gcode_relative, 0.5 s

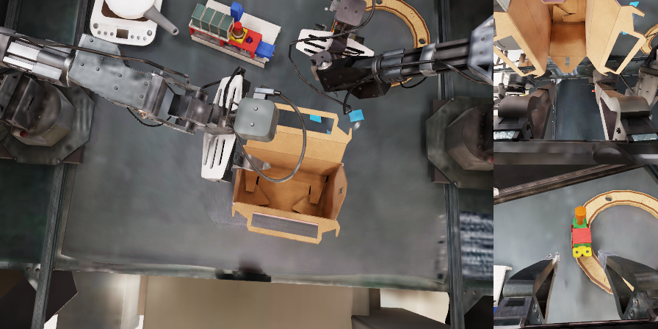R 218 -159 76, 75 -19 -63, -27 -96 -3, 48. L -98 -10 279, -10 -71 -69, 99 -14 0, 49. Camera -259 20 928, 20 0 -98, 6 -100 1

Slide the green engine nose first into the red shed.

T1 G91 G1 X-0.1 Y-0.5 Z-0.5 A-0.1 B-0.1 C0.0 S48.9
T2 G91 G1 X0.0 Y0.0 Z0.0 A0.0 B0.0 C0.0 S49.8
